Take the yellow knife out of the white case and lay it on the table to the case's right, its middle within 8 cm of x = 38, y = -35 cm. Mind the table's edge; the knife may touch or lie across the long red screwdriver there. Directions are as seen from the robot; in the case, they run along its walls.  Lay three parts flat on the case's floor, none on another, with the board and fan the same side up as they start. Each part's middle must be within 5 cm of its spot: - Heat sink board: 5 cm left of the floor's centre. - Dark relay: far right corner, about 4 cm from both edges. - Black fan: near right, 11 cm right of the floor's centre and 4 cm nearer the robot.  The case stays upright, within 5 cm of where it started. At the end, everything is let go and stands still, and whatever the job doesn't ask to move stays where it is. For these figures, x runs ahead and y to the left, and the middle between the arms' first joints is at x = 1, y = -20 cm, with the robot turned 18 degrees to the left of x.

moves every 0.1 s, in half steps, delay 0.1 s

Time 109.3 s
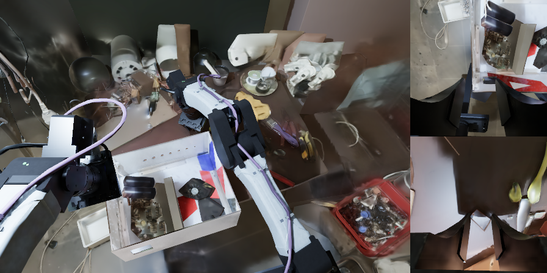C556 R490699397517593532589500454034 L440645312487590541595500531049

R503504497
R503504497
R503504497
R503504497
R501488502501500502490
R497472508503500503490
R496456511506494504490
R494438516509486505490
R493416519511472506490
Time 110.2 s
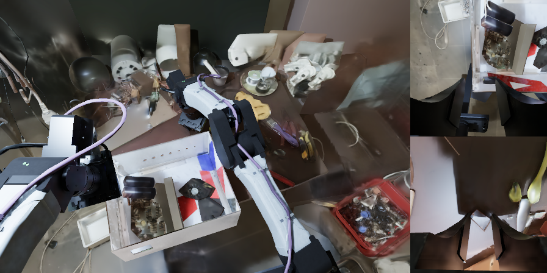C556 R490699397517593533589499454034 L440645312487590541595500531049

R492394521511460506490
R487376524515450508490
R479356536519444513490
R477358541523458516490
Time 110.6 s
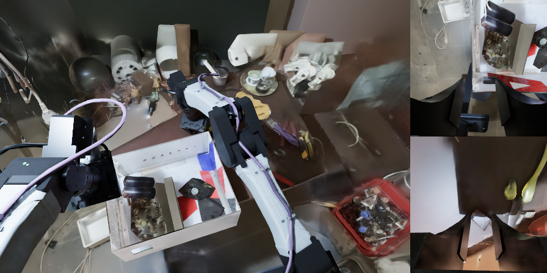C556 R492698393516594530595494470034 L440645312487590541595500531049

R473368552526472519490
R475372547525468517490
R477370537522458514490
R478358534522448514490
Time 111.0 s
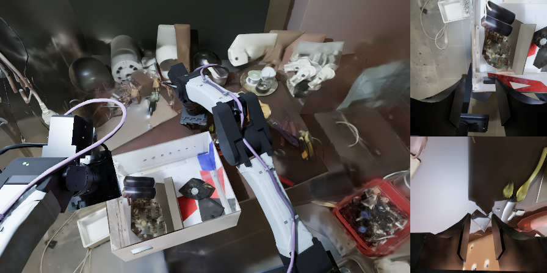C556 R491692394510594532599495486034 L440645312487590541595500531049

R476360540524458518490
R478356539525456517490
R479356536524452518490
R480354529523444516490
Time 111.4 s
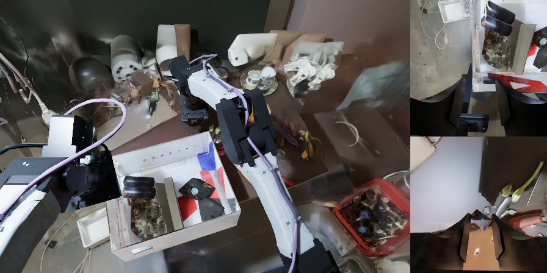C556 R491686395503594533600496503034 L440645312487590541595500531049

R480350524523440516490
R481362522523454516490
R483362515522454514490
R485366505519450513490
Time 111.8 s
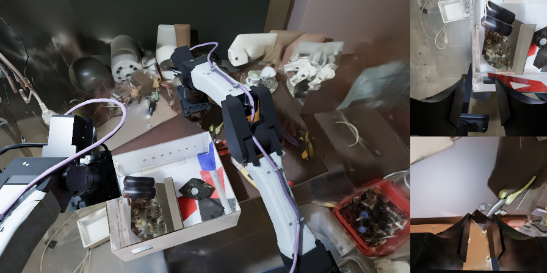C556 R490678396493594534596497528034 L440645312487590541595500531049

R487366495517444514490
R487366486517440514490
R488364479517438514490
R487370471519436513490
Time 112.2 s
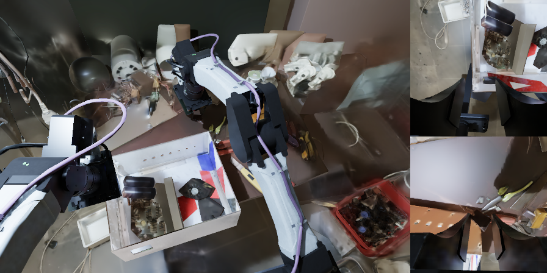C556 R490673393486594531588498547034 L440645312487590541595500531049

R487376462517436514490
R485384449517436514490
R483390444516436515490
R482394438516436515490
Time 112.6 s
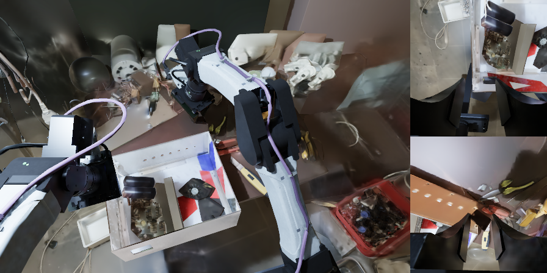C556 R492666384478595523570499571034 L440645312487590541595500531049

R477394436516436515490
R473398431516434515490
R473400429516434515490
R475406428514434516490
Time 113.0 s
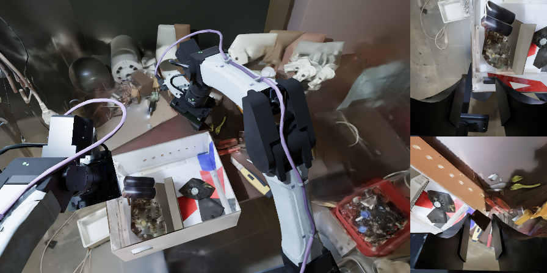C556 R492661373474595514549500587034 L440645312487590541595500531049

R480412428514436516490
R480426432512436516490
R480440432512436516490
R480466443511436519490
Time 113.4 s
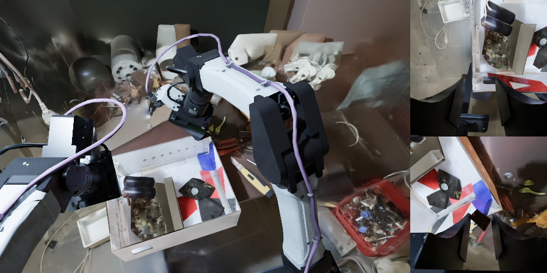C556 R493659362472596505522502597034 L440645312487590541595500531049

R480486452511436519490
R477506473512440521490
R471516494515446524490
R464526508519450527490
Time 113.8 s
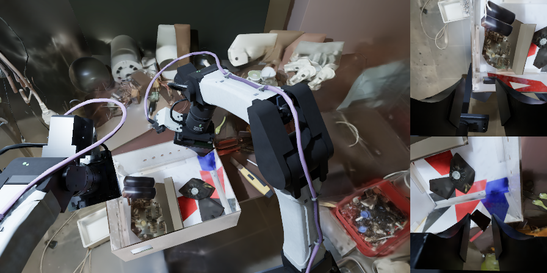C556 R495665353473596492496507600034 L440645312487590541595500531049

R464540512516458526490
R465556514513464523490
R466544513512472521490
R467544515512480521490
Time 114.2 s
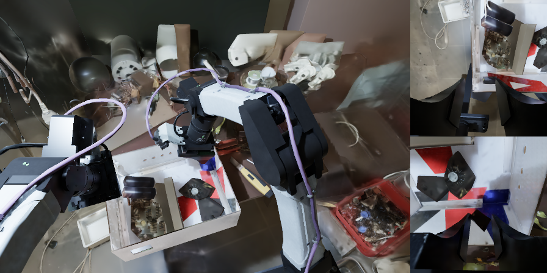C556 R494676352472595488478506597034 L440645312487590541595500531049

R466542518515486522490
R465526519513490523490
R466528518512494521490
R465522519512494521490
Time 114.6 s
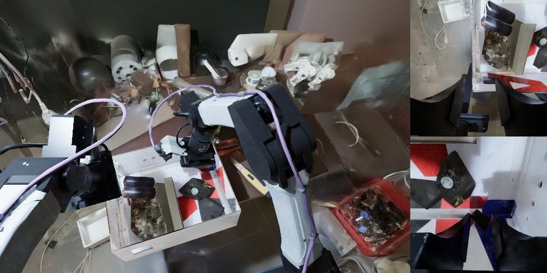C556 R495686352473595487473505596034 L440645312487590541595500531049

R466520518512494521490
R469508514509494520490
R469502514509496520490
R467496515509496520490
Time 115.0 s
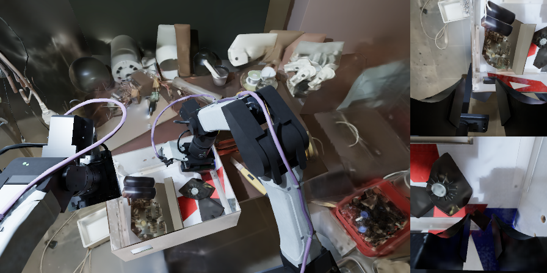C556 R494694353472595488473504596034 L440645312487590541595500531049

R469496514508496518490
R472498511508496516490
R471496509506496517490
R473494508506496517490
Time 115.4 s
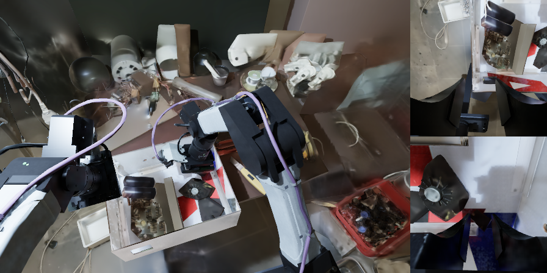C556 R494697353471595489473503596034 L440645312487590541595500531049

R471494509506496517490
R473494508508496516490
R473490508508496516490
R473490508506496517490
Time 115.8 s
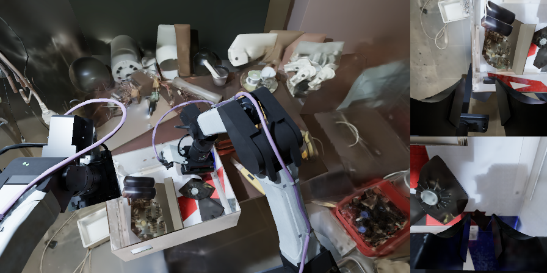C556 R494699353471595489473503596034 L440645312487590541595500531049

R474490505506496517490
R474490505506496517490
R474490505506496517490
R474490505506496517490
R474490505506496517490
R474490505506496517490
R474490505506496517490
R473484508508496516490
R472478511508496518490
R471474513509496520490
R469470514511496519490
R469470514511496519514
R469470514511496519512
R467470515511496519509
R470470516511496519500
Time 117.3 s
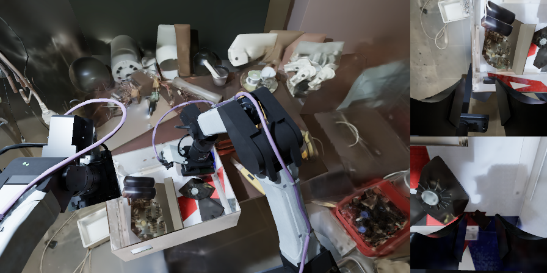C556 R494699353471595489473503596045 L440645312487590541595500531049

R470470516511496519500
R470470516511496519500
R465448514510496517500
R462424513510496517500
R458382504508494518500
R452340496507494519500
R453346502507496521500
R454328495508498523500
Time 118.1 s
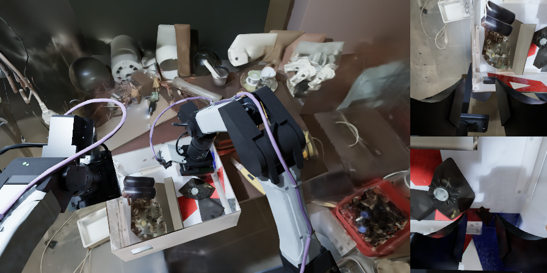C556 R493692351472595487471504596045 L440645312487590541595500531049

R466326474501498522500
R471358471500498520500
R470350468501498522500
R472346462499498522500
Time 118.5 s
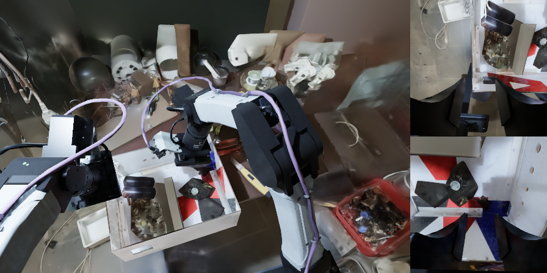C556 R491677350470594487471504595045 L440645312487590541595500531049

R472352464499498522500
R471362471502498523500
R475392479504498522500
R478418481505498520500
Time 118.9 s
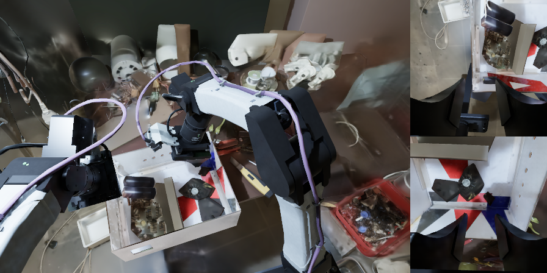C556 R490665346468594484470506595045 L440645312487590541595500531049

R476430487505500520500
R474432492507500521500
R473432495509500520500
R474432497510498522500
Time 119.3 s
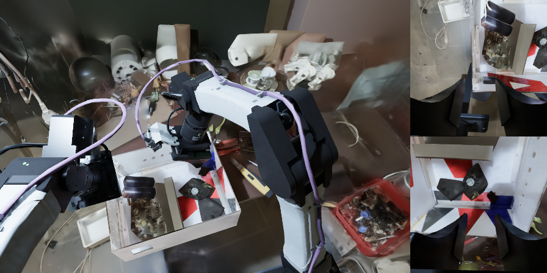C556 R490664345469593483470508595045 L440645312487590541595500531049

R477436498509498520500
R482448499508498516500
R489466501507500510500
R495484503504500505500
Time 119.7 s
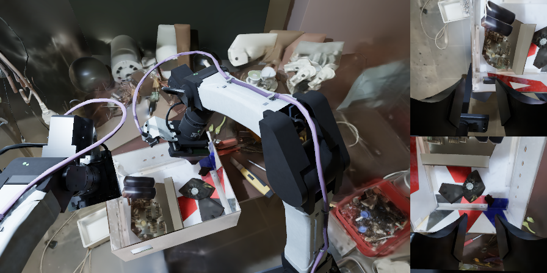C556 R487657344462591485469503595045 L440645312487590541595500531049

R497494503
R500500504
R500500504
R500500504
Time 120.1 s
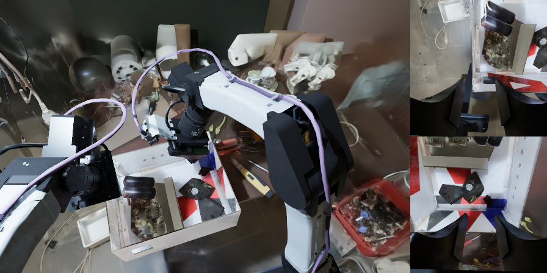C556 R487655344460591486469502595045 L440645312487590541595500531049

R500500504
R500500504
R500500504
R500500504
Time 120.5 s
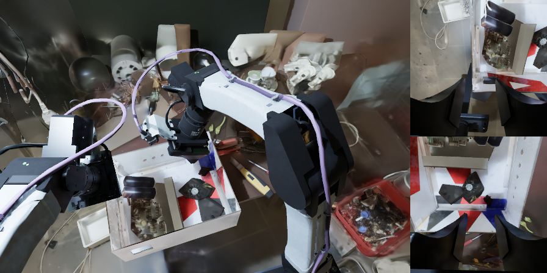C556 R487655344460591486469502595045 L440645312487590541595500531049

R500500504
R500500504
R500500504
hold
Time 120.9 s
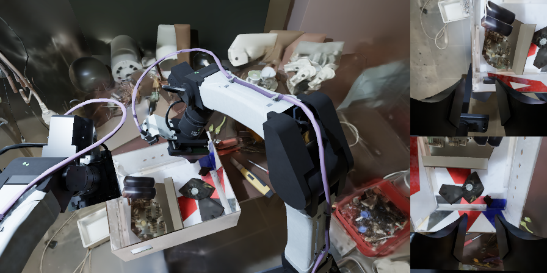C556 R487655344460591486469502595045 L440645312487590541595500531049

hold
hold
hold
hold
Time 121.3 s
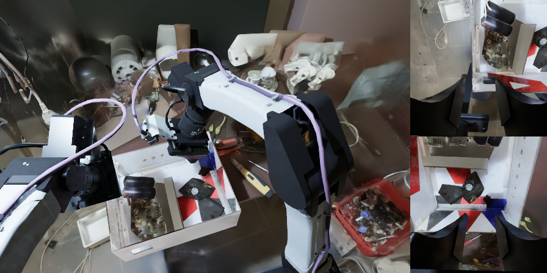C556 R487655344460591486469502595045 L440645312487590541595500531049

done
